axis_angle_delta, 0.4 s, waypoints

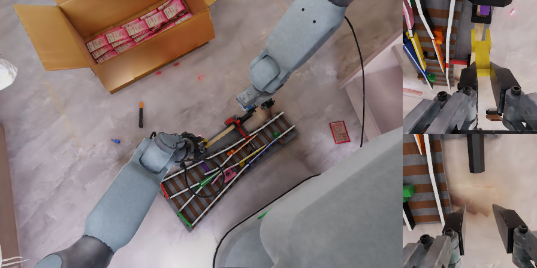R 340 -174 104, -1 -15 -99, 100 4 -1, 31. L 330 70 128, 3 -54 -84, 99 15 -6, 14. Camera 151 199 1089, 21 -14 -97, -55 -84 0

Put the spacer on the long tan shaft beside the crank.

right position: 0.0 0.0 0.0; rotation: 0.31 0.91 0.27 0.2; gripper: 3.1
left position: -0.4 1.2 -0.2; rotation: 0.42 -0.51 -0.75 6.5; gripper: 0.0
